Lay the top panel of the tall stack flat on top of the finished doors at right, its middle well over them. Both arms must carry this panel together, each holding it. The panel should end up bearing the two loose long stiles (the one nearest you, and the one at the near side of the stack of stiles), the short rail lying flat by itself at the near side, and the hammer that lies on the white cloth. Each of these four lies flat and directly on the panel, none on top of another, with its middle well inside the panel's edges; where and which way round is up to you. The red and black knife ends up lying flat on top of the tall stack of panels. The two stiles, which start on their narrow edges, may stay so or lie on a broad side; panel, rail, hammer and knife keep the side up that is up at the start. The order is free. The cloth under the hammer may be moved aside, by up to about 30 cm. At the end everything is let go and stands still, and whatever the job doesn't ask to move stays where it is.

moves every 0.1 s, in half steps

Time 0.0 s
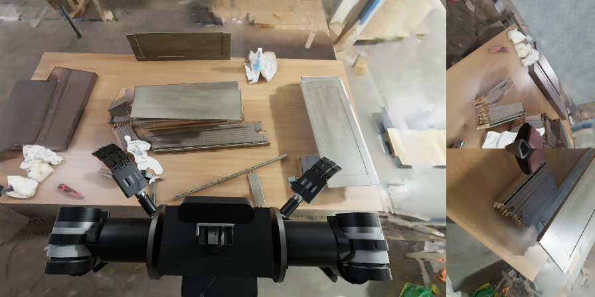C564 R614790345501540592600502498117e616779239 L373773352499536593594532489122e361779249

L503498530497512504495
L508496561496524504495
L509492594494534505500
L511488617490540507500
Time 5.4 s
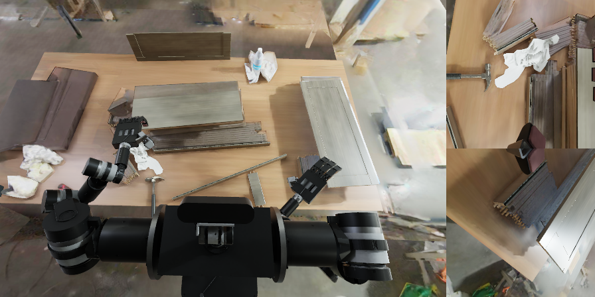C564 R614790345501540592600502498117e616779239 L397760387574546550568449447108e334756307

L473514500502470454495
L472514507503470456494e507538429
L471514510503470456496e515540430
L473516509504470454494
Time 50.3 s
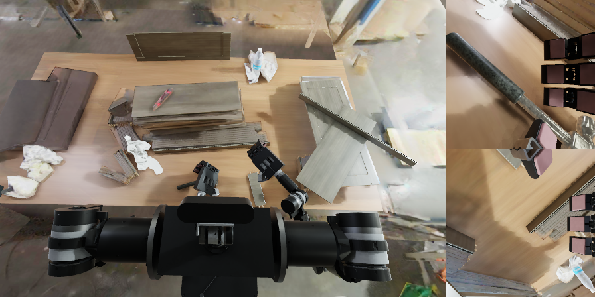C564 R554795371438577514517495598077e606780246 L471836363551578535541513410034e396782263

L500468491500498500508
L502434490
L493408499499498494500
L482390509498498487500
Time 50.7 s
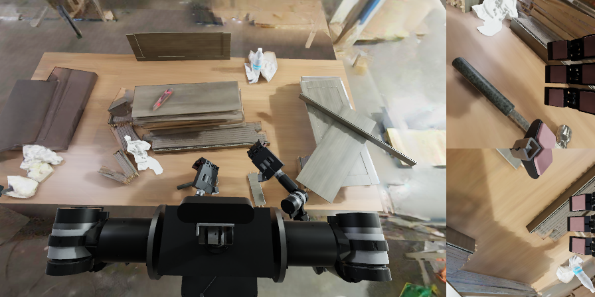C564 R554795371438577514517495598077e605780247 L470820362552577536542513410039e395781255

R467500501503498501500 L454406543499494476505
R432500502504494500500 L433428571501492466505
R398502501503490501490 L421436584504492467500
R377504501503488501490 L419438585504492467500
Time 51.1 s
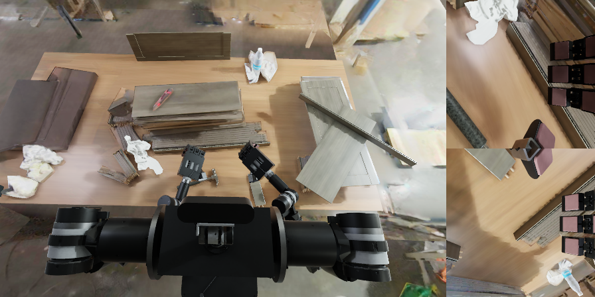C564 R538796371437577513512493599066e597780248 L457804377567563539549502413044e387781256

R371510497504488500495 L414442583502490468507
R371516492504488500493 L408444579499490471507
R371524488503488501495 L402448573499492476505
R374530484504488500494 L397450567498490479500
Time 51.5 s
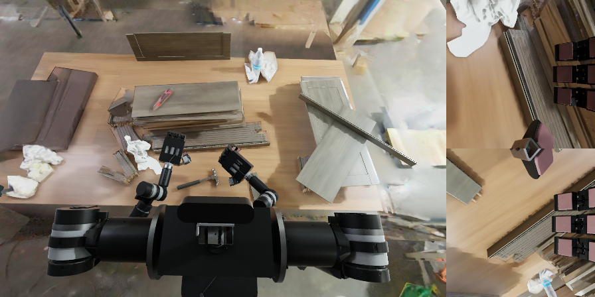C564 R511800370436576510503489599054e585779252 L437793393576548544554490416055e373781266

R380542479504488500496 L390454557496490484500
R382550474503488501494 L387458552496490487500
R387556471503488501496 L380464542494488492508
R391558469503490501495 L376466533494488496508
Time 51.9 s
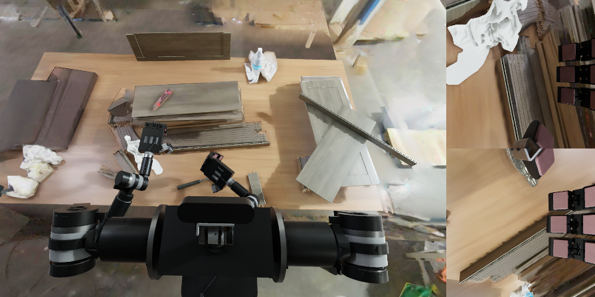C564 R486811364435575507495486599044e580778257 L412785403577543548559482422062e354776275

R410550476504492498500 L374472520492488502505
R427538478502492499500 L371478510492486506500
R461520488 L370482500490486512505
R490504498 L371488488487486515500
